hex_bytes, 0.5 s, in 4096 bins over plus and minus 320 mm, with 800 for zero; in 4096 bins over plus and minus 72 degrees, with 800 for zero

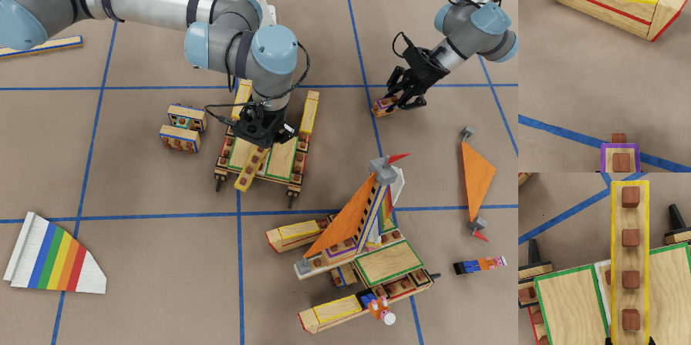R 52 720 412, 2 100 0, -90 2 43, 31. L 409 783 575, -47 86 -17, -32 1 95, 32. Camera 816, 4 91 41, 100 -5 0

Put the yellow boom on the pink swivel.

8037FF7FE80780B9CFFFE800800800800800800FF3
